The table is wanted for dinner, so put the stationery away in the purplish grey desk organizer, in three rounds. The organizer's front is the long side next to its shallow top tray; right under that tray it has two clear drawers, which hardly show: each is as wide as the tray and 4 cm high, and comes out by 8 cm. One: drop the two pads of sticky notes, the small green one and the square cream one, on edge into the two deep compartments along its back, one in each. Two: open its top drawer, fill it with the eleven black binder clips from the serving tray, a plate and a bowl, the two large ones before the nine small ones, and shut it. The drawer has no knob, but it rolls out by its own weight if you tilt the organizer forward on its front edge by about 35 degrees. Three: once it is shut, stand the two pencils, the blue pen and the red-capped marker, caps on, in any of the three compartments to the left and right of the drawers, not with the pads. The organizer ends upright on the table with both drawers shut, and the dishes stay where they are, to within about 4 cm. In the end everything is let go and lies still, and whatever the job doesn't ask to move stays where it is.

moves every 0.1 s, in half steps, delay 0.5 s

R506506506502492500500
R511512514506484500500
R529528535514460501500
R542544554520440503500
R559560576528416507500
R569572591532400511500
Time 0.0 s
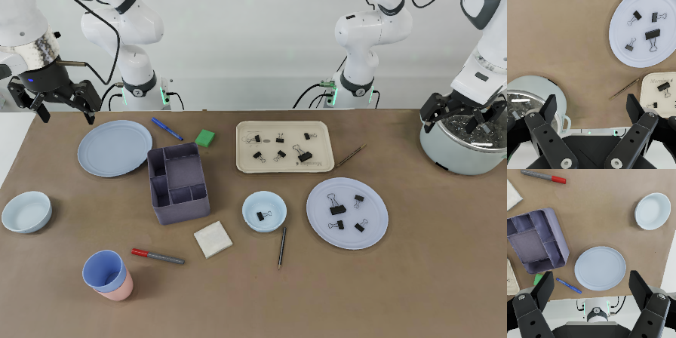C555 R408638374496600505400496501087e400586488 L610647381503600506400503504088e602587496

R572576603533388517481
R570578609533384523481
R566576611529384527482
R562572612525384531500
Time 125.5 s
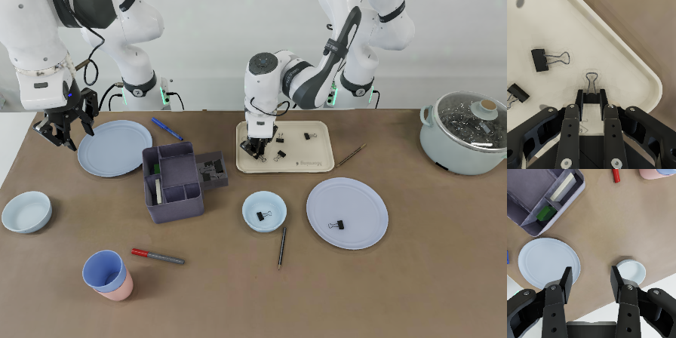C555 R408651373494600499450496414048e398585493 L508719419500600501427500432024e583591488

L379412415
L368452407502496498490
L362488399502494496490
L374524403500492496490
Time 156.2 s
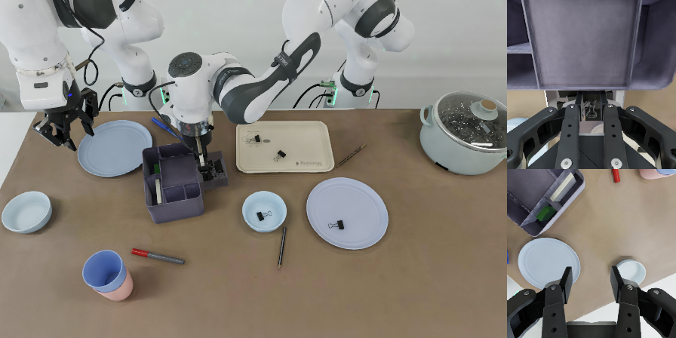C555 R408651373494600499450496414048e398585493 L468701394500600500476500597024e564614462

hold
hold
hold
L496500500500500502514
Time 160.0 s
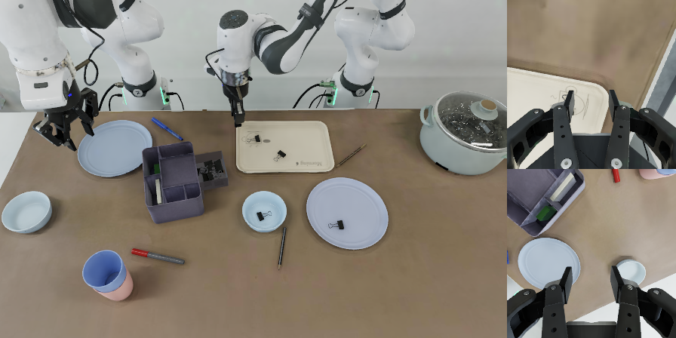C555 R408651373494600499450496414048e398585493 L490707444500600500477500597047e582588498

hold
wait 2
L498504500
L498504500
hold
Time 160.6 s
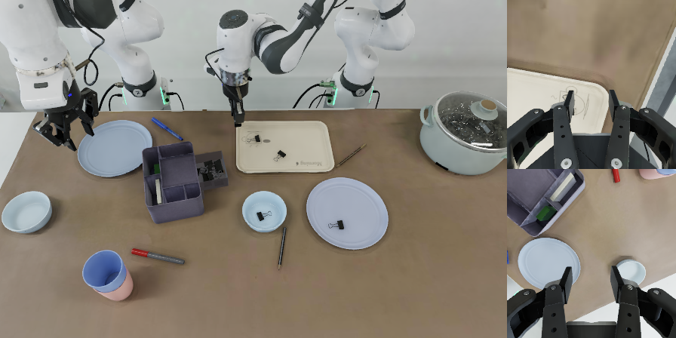C555 R408651373494600499450496414048e398585493 L490707444500600500478500597047e582588498

hold
hold
hold
hold
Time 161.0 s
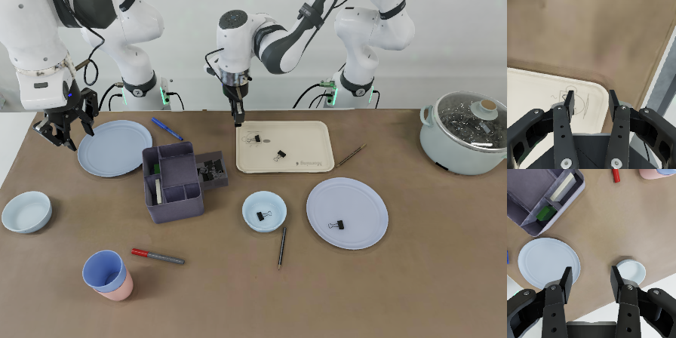C555 R408651373494600499450496414048e398585493 L490707444500600500478500597047e582588498

hold
L514502495
L527506487
L561512472
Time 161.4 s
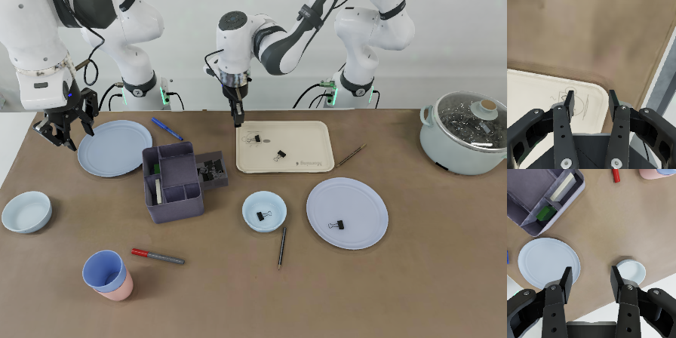C555 R408651373494600499450496414048e398585493 L490708444500600501478499597047e582589498

L592520462
L604534462
L601540464494500502500
L573542481492500502500
L546542496492500502500
L526534503492500502500
L516530505492500500500
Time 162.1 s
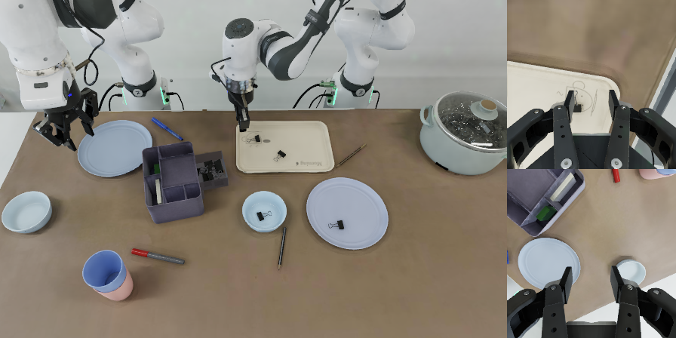C555 R408651373494600499450496414048e398585493 L496710440501600503478497598047e583589497

L512522500492500500500
L510516498492500500500
L508512496492500500500
L508510496492500500500
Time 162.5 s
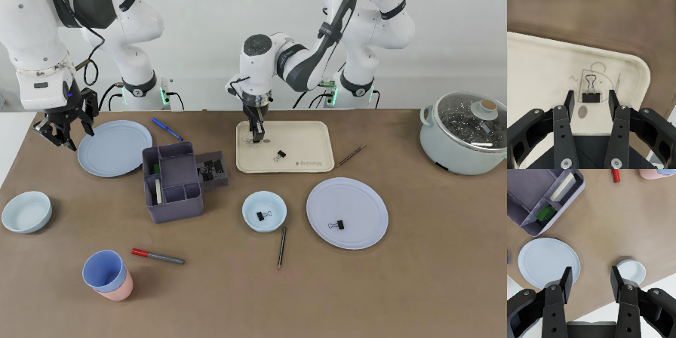C555 R408651373494600499450496414048e398585493 L505717436500600504478497598047e584588496

L508508496492500498500
L510508496492500498500
L508508498
L506504500
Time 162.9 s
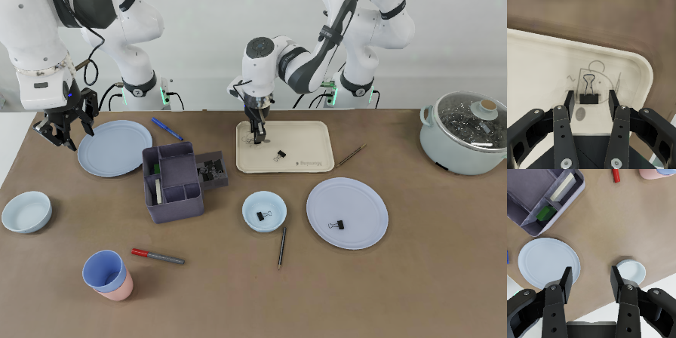C555 R408651373494600499450496414048e398585493 L506719437499600503478497598047e584588496

L504500500498498500460
L502498500498500500460
L500496500500500500460
L502500506502500498473
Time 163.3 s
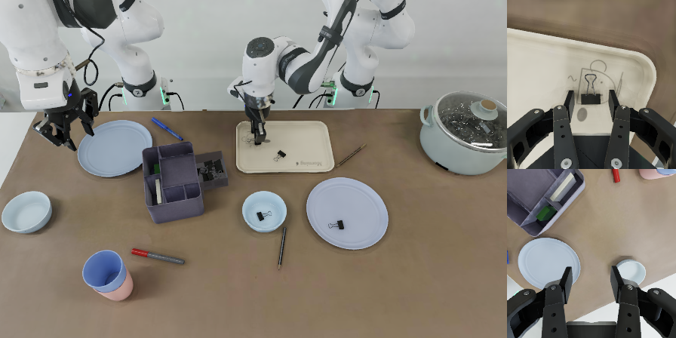C555 R408651373494600499450496414048e398585493 L506720436500600501479499598047e584588496

L502500508502500498476
L502500506502500498476
L502500504502500498476
L504500504
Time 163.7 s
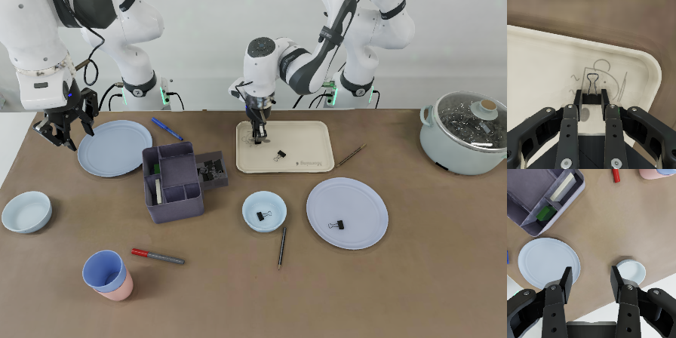C555 R408651373494600499450496414048e398585493 L507720435500600500479500598026e584588496

L504500504
L504500504
L504500504
L504500502
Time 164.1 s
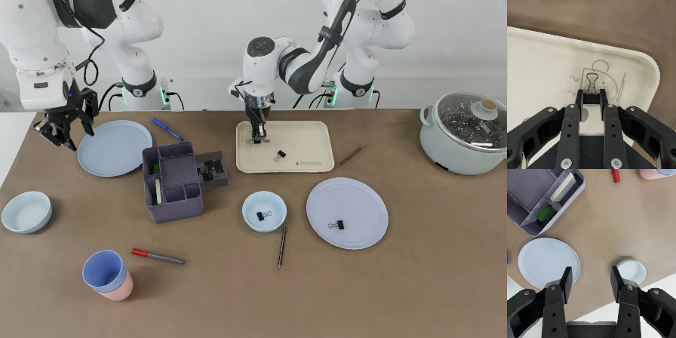C555 R408651373494600499450496414048e398585493 L506720436500600500479500598024e584588496

L504500502
L504500502
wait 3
L500482500
L500464498
L485426473
L466390447
L442370408498500506490
L427366381498500508490
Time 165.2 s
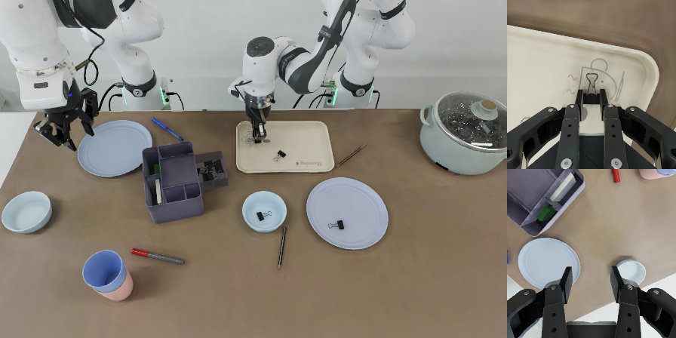C555 R408651373494600499450496414048e398585493 L507720436500600500479500598024e584588497

L415384361500500508490
L410404344502502506490
L401440330504502504490
L391466320506502504490
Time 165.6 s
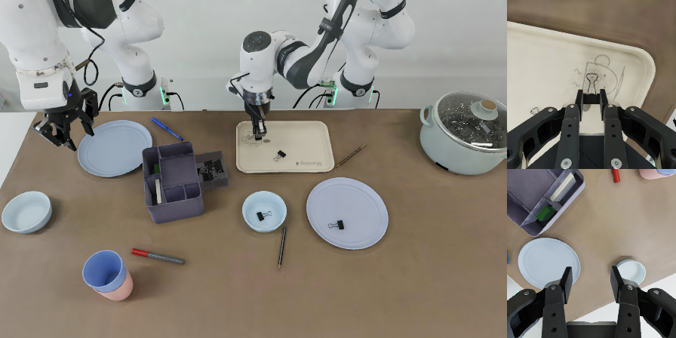C555 R408651373494600499450496414048e398585493 L506713434503600501478500597024e585588498

L393498330506500506490
L396520344506498506490
L418542383504498506490
L437550418
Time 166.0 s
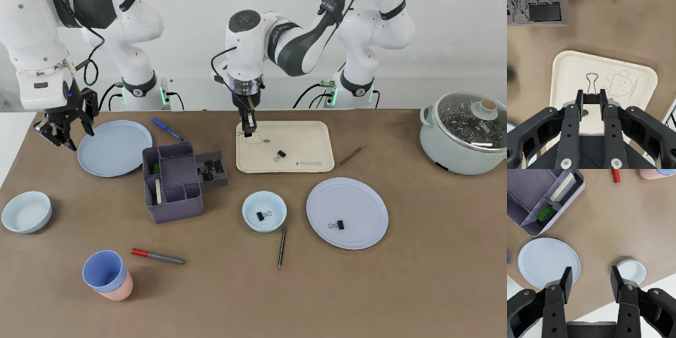C555 R408651373494600499450496414048e398585493 L497693418502600498477503597024e583590492

L460544448
L475532465
L483512473
L487498473496498504490
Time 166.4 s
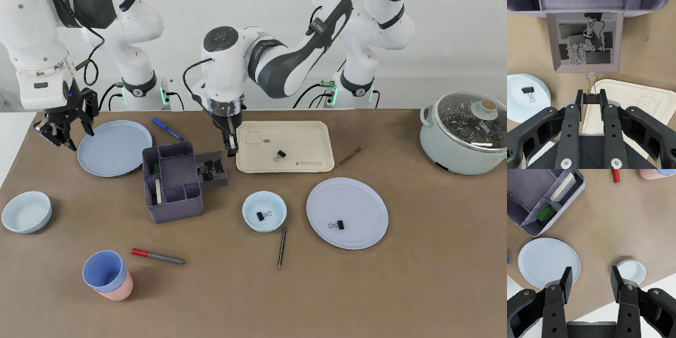C555 R408651373494600499450496414048e398585493 L486691397502600500477501597024e576600473

L487492473494498504490
L487494473494498504490
L487494473496500504490
L489496476496500504490
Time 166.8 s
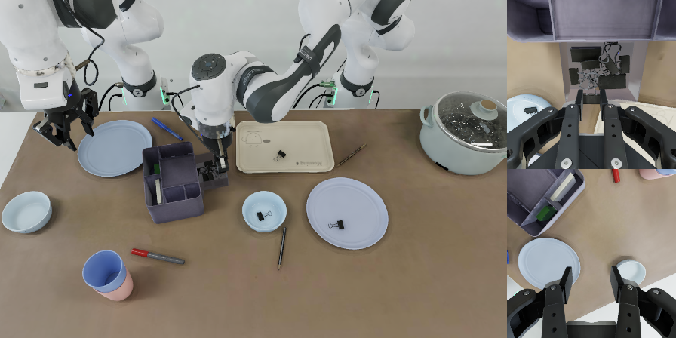C555 R408651373494600499450496414048e398585493 L481699391502600502477498597024e571608465

L489498478
L491502484
L490504490
L494504494
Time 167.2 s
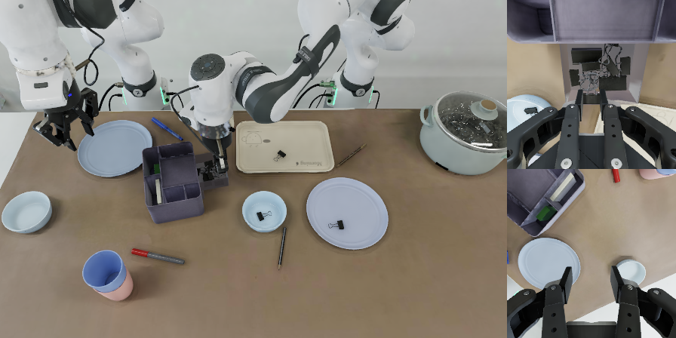C555 R408651373494600499450496414048e398585493 L481699391502600502476499597024e571608464

L496502498
hold
L500496502
L502496502
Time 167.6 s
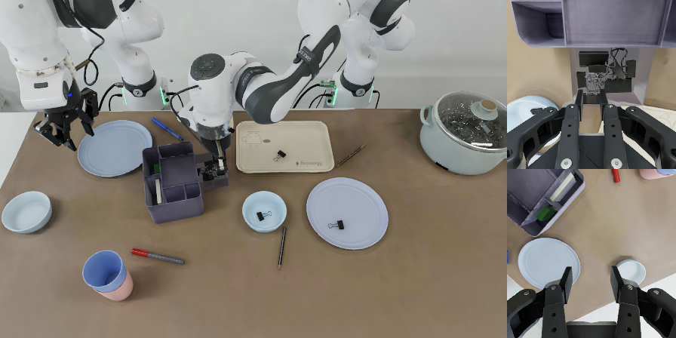C555 R408651373494600499450496414048e398585493 L480698389501600500476500597024e571609464

L502498502
L504498502
L504498502
L504498502
